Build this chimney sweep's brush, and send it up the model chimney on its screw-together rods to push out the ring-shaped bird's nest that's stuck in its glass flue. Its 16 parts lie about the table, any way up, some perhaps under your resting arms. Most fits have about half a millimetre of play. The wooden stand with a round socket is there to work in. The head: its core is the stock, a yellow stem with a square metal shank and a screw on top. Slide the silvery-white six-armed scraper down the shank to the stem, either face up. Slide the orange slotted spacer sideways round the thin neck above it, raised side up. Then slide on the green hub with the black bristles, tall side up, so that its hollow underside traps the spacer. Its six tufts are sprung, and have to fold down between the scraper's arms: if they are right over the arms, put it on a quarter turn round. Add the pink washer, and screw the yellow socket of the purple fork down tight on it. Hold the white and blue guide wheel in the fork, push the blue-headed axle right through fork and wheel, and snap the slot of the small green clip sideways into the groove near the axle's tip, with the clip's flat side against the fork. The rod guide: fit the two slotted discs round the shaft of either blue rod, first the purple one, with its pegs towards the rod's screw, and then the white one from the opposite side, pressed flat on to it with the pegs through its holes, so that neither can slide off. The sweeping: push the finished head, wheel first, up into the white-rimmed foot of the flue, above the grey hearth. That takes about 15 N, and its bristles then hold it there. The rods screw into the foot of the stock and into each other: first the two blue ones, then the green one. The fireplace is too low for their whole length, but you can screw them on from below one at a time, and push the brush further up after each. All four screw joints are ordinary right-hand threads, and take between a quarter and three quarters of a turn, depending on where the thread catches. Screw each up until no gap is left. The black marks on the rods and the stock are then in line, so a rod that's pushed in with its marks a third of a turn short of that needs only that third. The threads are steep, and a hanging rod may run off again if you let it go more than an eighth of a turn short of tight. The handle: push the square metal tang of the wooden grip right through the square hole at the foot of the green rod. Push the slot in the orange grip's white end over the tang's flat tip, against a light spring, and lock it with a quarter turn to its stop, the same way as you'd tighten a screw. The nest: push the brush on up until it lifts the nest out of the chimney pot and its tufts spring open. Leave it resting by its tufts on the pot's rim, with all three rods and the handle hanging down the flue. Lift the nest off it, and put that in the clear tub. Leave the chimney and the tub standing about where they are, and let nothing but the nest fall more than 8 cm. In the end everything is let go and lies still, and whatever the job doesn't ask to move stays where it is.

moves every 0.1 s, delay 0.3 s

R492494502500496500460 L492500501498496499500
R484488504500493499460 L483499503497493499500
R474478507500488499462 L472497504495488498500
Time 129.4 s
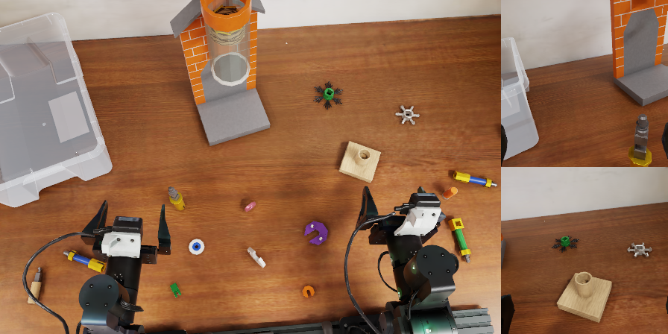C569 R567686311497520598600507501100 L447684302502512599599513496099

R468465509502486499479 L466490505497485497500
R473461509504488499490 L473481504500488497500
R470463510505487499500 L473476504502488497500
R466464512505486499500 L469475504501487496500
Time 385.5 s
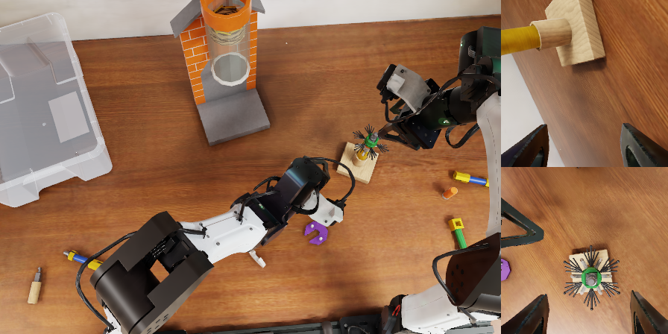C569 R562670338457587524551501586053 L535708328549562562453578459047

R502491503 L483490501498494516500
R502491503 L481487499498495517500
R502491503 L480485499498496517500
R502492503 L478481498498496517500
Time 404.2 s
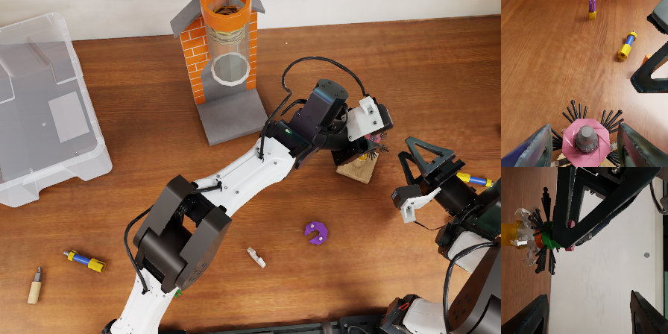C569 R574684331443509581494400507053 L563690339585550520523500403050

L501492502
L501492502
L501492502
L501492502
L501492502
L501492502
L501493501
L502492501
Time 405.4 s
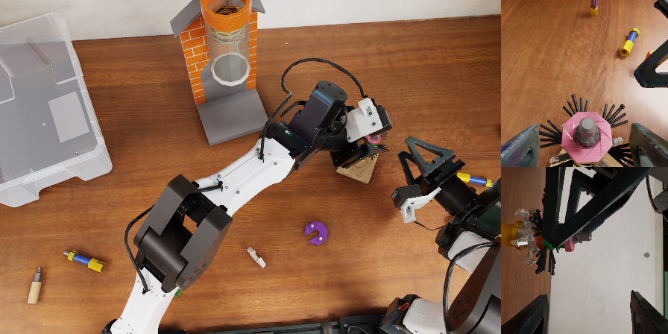C569 R574684331443509581494400507053 L562691340584550520524500403058

L502493500
L501493500
R506500505497502503495 L496480499
R512501510494505506495 L491468497
R522501518490509511495 L483461498497496494500
R532500526487511514495 L477452500495491488500
R538501529485514516495 L473459499491487484500
R539501528485515516495 L474470496486486482500
R539502527485515517495 L475482491482487482500
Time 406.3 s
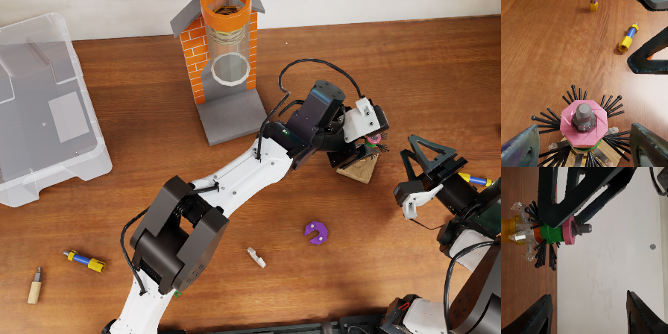C569 R577684334446511583501401513047 L560690339584551521526498403058

R540503526485515517500 L474489488480488482500
R540504525486515517500 L472487485480488481500
R540503524486516517500 L471483484481489479500
R540504522486516518500 L470480481481490479500
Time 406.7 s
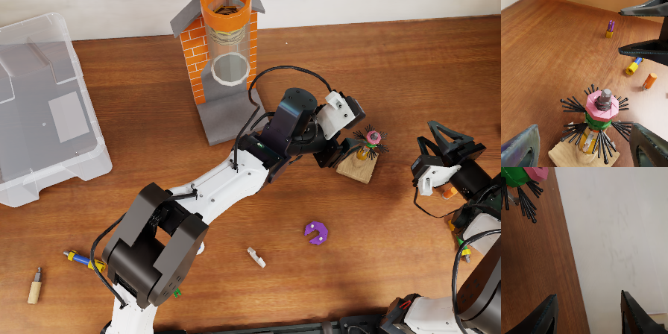C569 R588685342456517588519406528040 L551686340587539531539484409058

R541504521487517518500 L469482479480491479500
R541505520487517518500 L469483476480492479500
R541506519487517518500 L469483475481493479500
R541506517488517517500 L471484475482495480500
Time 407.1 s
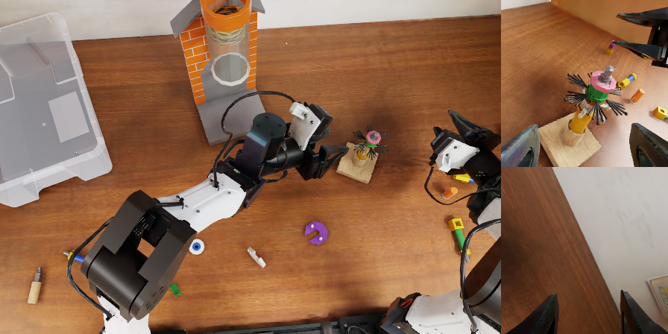C569 R598686348466525591540416538040 L542686335589526538545463419058

R541506516488518517500 L474484477484496482500
R540507514488518517500 L480485480486498485500
R540507513489518517500 L484485483489499488500
R541507512489518517500 L490485489493500491500
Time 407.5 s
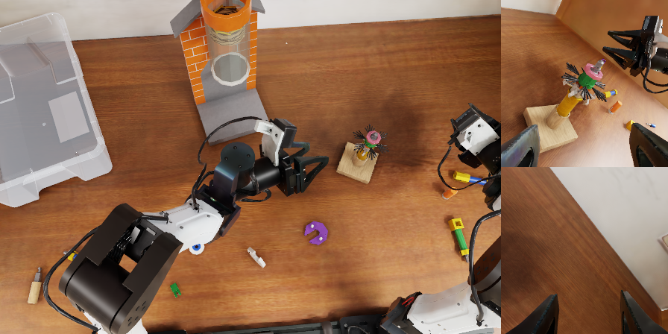C569 R609688353477533591560431540040 L532685328589515543543442431058

R541508511489519517500 L495485493497501494500
R540507509490519517500 L498485496499502496500
R539507508490520516500 L499485496500502496500
R539508506491520516500 L499485496501502497500
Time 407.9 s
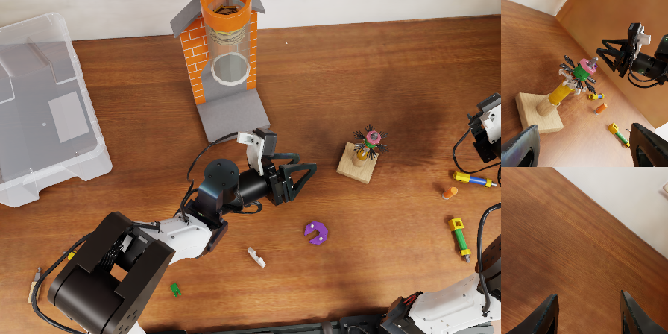C569 R620690356487543590578448536040 L527685324589511545539431439058

R539509505491520516500 L499485496501502497500
R539509503491521516500 L499485496502502497500
R539509502491521516500 L499485496502502497500
R538508501491521515500 L499485496502501497500
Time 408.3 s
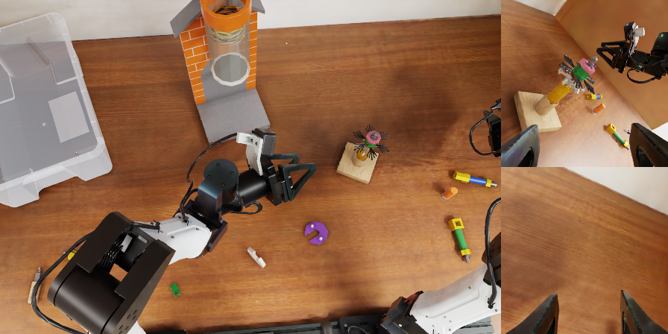C569 R630693358496552586591466524040 L527685324589511544538430440058

R538509500492521514500 L499485497502501497500
R536510498492521513500 L498486497501501497500
R535512497492521513500 L499486497501501497500
R529517498494518511500 L499486497502501498500
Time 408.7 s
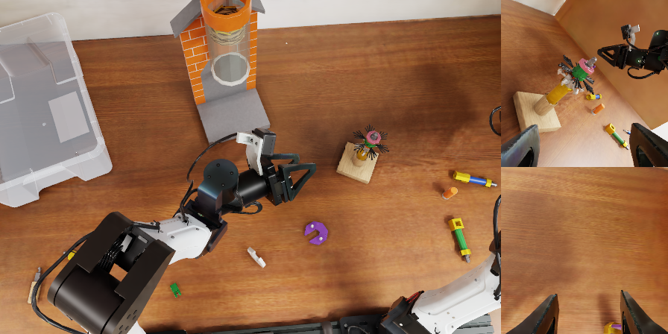C569 R640695358504561579598483507040 L527685324589511544538430440058

R523520499496514508500 L499486497502501498500
R517522499497510506500 L499485497502501498500
R514518500498507504500 L498486497502501498500
R512510502499505502500 L499486497502501497500
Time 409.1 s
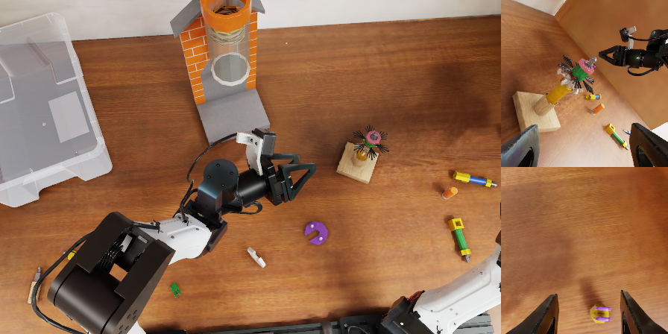C569 R649699356512568572599495489040 L527685324589510544538429440058

R510508503500503501500 L499486497502501498500
R509509504 L499487497
R508512504 L499487497501501498500
R507514503 L499487497
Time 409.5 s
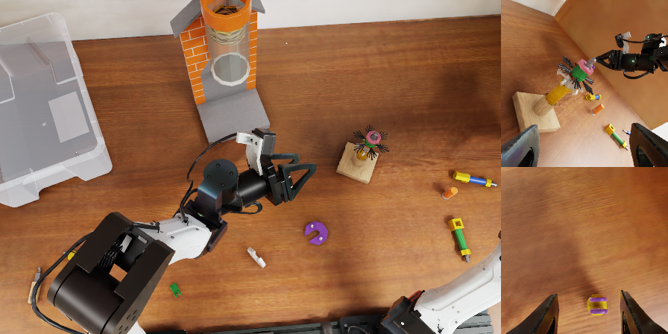C569 R651704355513571569598499482040 L527684324589510544538429440058

R506516501 L499487497
R505516501 L499487497501501498500
R504514499 L499487497501501498500
R503514499 L499487497501501498500
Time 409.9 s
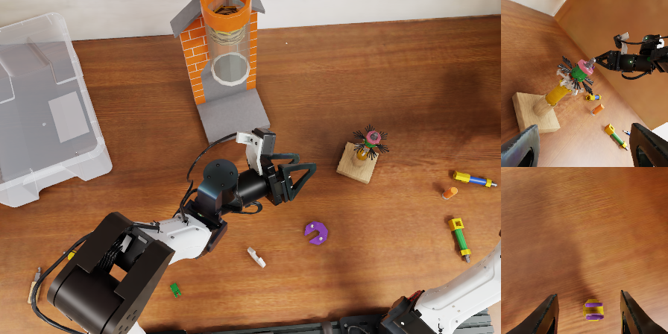C569 R652705356514570570598498481040 L527684324589510544538430440058

R502513499 L499489497
R502513499 L499494498
R502513499 L499499498
R502513498
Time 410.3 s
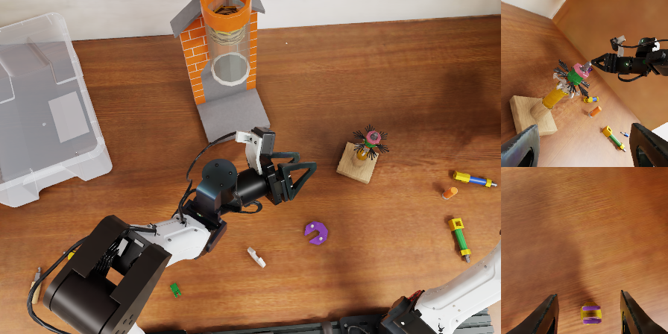C569 R652705356515570570598498481040 L527682324589509544537430439058

R502513499
R502511499
R502507499
R502507499
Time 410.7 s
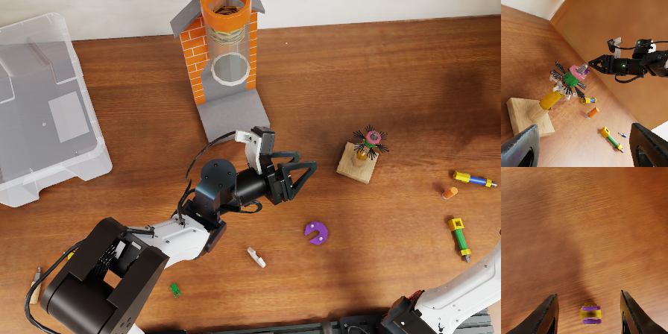C569 R652706356515570570598498481040 L527681323589508544537430439058

R502506499
R502506499
R502507499
R501507500
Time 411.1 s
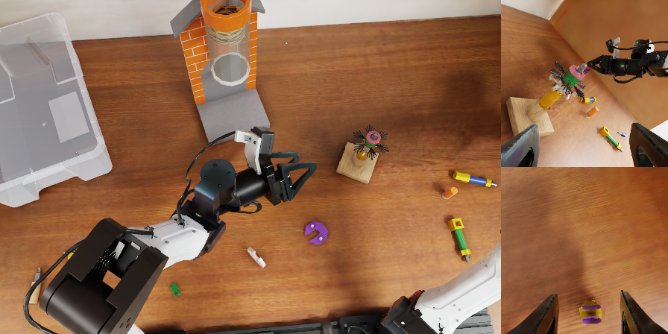C569 R652707356515570569598498481040 L527681323590508544536430439058

R501506500
R501507500
R501507500
R501506500
R501506500
R501516499500499501500
R501525498500498501500
R499527496499498502500
R496530494498497503500
R496525497499496502500
R496522498499495502500
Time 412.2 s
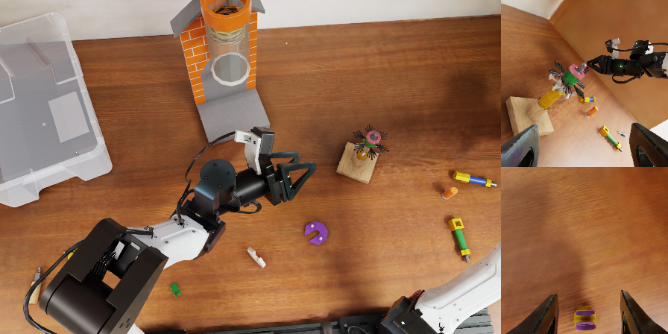C569 R654709357516569570598497480040 L527681323590508544536430439058

R495521498499495502500
R495517499500495502500
R495516499500495501500
R495516499500496501500
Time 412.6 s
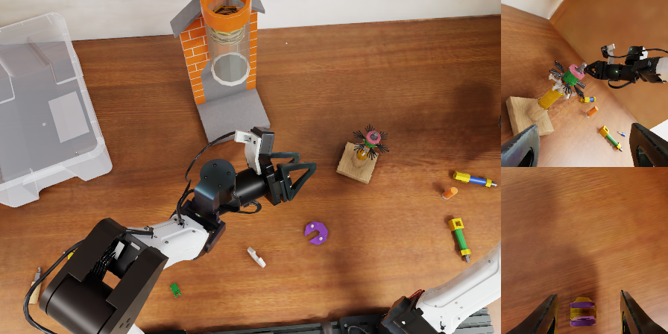C569 R654715355515571569598498481040 L527681323590508544536430439058

R495518499500496502500
R495519499500496502500
R495516499500496502500
R495513499499496502500
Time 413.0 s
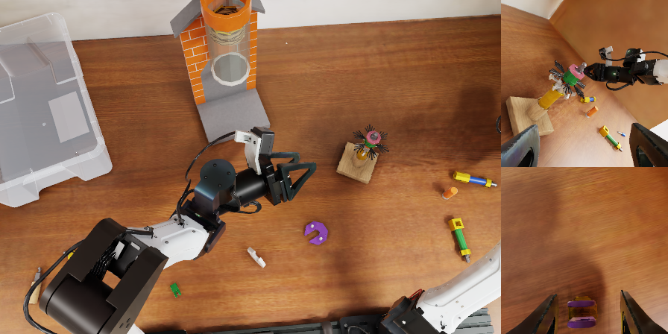C569 R654717355514570570598498481040 L527681323590508544536430439058

R495509499500496501500
R495508499500496501500
R495508499500496501500
R496508499500497501500
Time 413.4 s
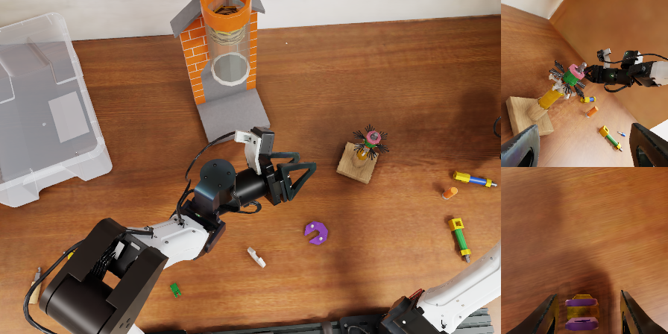C569 R654719355514570570598499482040 L527681323590508544536430439058

R496508499500497501500
R495508499500497502500
R496507499500497502500
R496507500500497501500
R496507500500497501500
R496507500500497502500
R496508499500497502500
R496507500500497501500
R496507500500497501500
R496508499500497502500
R496508500500497502500
R496507500500497502500
R496507500500497501500
R496507500500497501500
R496507500500497502500
R496508500500497502500
R496507500500497501500
R496507500500497501500
R496508500500497502500
R496507500500497502500
R496507500500497501500
R496507500500497501500
R496507500500497502500
R496507500500497502500
R496507500500497501500
R496507500500497501500
R496507500500497502500
R496507500500497502500
R496507500500497501500
R496507500500497501500
R496507500500497502500
R496508499500497502500
R496507500500497501500
R496507500500497501500
R496507500500497502500
R496507500500497502500
R496507500500497501500
R496507500500497501500
R496507500500497502500
R496507500500497502500
R496507500500497501500
R496507500500497501500
R496507500500497502500
R496507499500497502500
R496507500500497501500
R496507500500497501500
R496507500500497502500
R496507499500497502500
R496507500500497501500
R496507500500497501500
R496507500500497502500
R496508500500497502500
R496507500500497501500
R496507500500497501500
R496507500500497502500
R496507500500497502500
R496507500500497501500
R496507500500497501500
R496507500500497502500
R496508499500497502500
R496507500500497501500
R496507500500497501472
R496506500500497502471
R496506500500497502487
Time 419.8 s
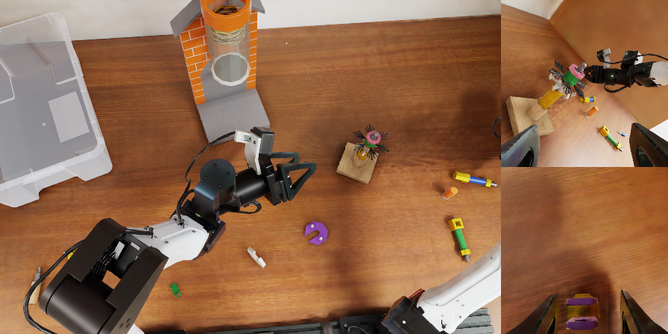C569 R654720355514570570598499482039 L526681323590508544536430439058

R496506500500497501492
R496506500500497501492
R496506500500497501492
R496506500500497502490
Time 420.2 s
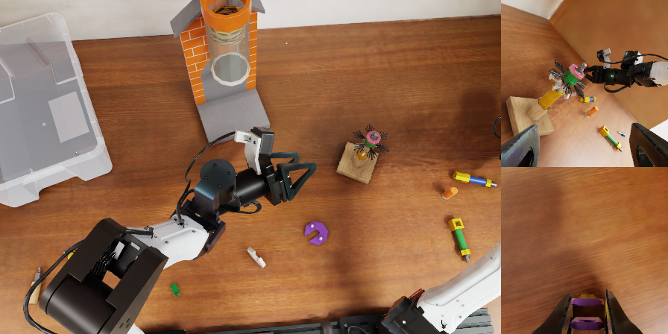C569 R654720355514570570598499482020 L526681323590508544536430439058

R496506500500497502490
R496506500500497501490
R496506499500497501490
R496506499499497501490
R496506499499497501490
R497506499500497501490
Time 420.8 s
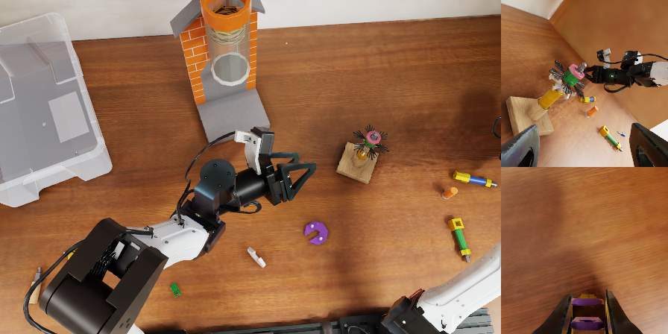C569 R653720355513570570598499482020 L526681323590508544536430439058

R497506499500497501490
R497506499
R496506499
R496506499
R495493500499497502490
R494481500499496502490
R479468506498489500490
R466457512498483498490
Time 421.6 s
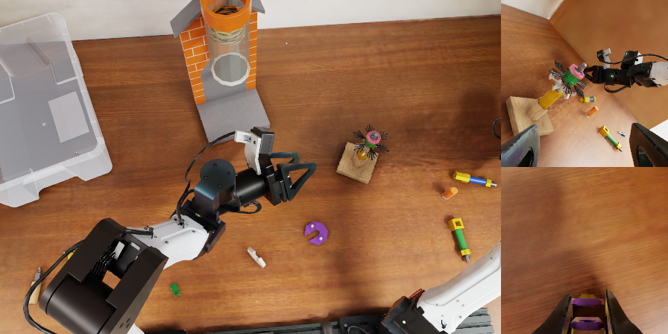C569 R653720355513570570599499483020 L526681323590508544536430439058

R461453519501478495490
R459449527505475492490
R466453526506478492490
R465457521506478493490
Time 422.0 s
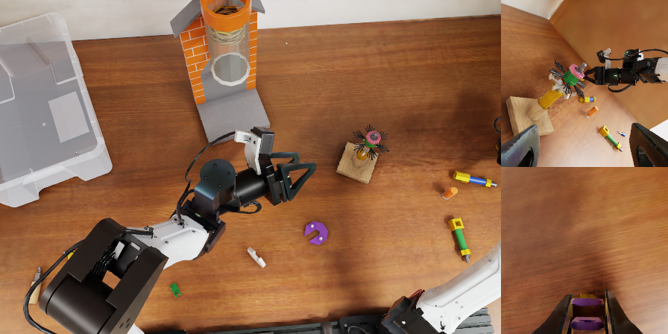C569 R646719352503578563599505489020 L526681323590508544536430439058

R463458518506478494490
R465460517506480495490
R464456518507479494490
R461455516507478495490
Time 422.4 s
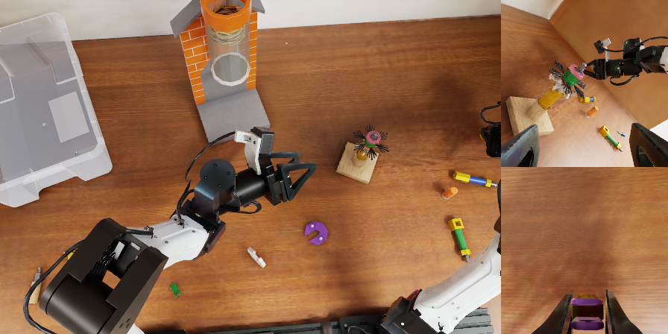C569 R634713355491579561599504509020 L526681323590508544536430439058

R464457514508479495490
R462456513509478495490
R459456510508477496490
R461458510508479496490
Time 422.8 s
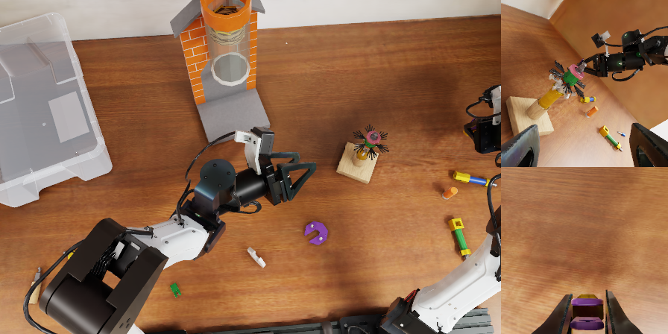C569 R622708357480580556596505527020 L526681323590508544536430439058

R461456510510478496490
R459456506510478497490
R461457505510479498490
R460456504510479498490
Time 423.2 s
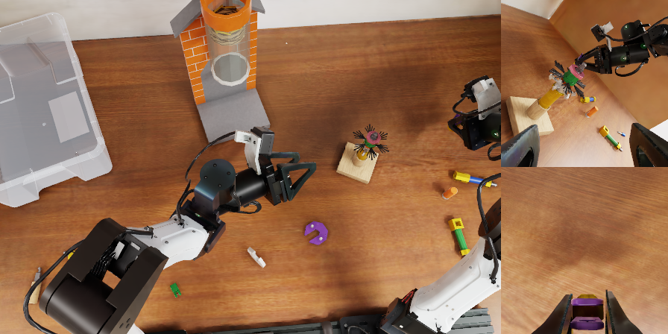C569 R611703356470581551590506544020 L526681323590508544536430439058

R459456502510478499490
R460457502510479499490
R459456500512479499490
R458456497512479500490
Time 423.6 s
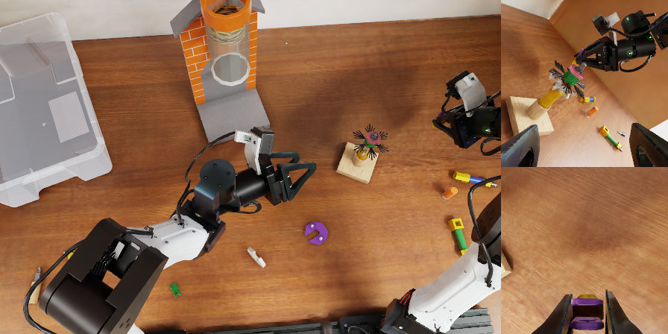C569 R599698354460580544580507559020 L526681323590508544536430439058

R459456496511480500490
R459456495511479501490
R459457493512479501490
R460458492512480502490
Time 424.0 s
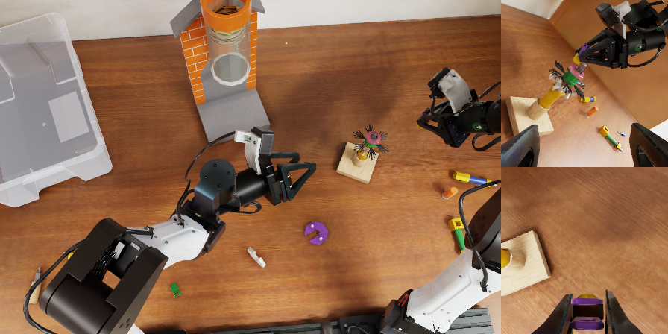C569 R588691351451579537568507573020 L526681323590508544536430439058

R460457489512480502490
R461458488512480503490
R464460489512482503490
R474466495512486502490
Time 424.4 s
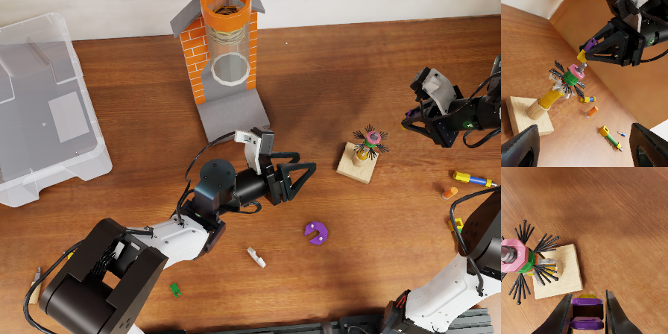C569 R576685347443577529553508584020 L526681323590508544536430439058

R477471495511488502490
R478475494510489503490
R477476492509489503490
R478477492508490503490
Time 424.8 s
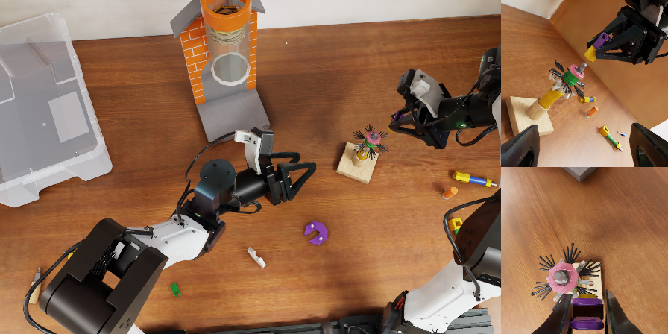C569 R568679342438575523541506591020 L526681323590508544536430439058

R481479493508491503490
R485484495507493503490
R488489496506495503490
R488493496505496503490
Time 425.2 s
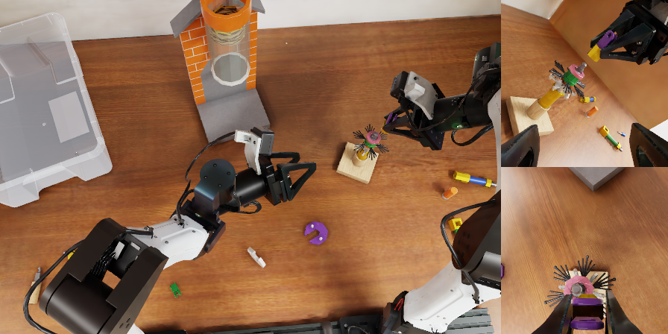C569 R564677340435574520533504594020 L526681323590508544536430439058

R488495495504496503490
R489494497505496502490
R489491497505496502490
R489489498505496502490
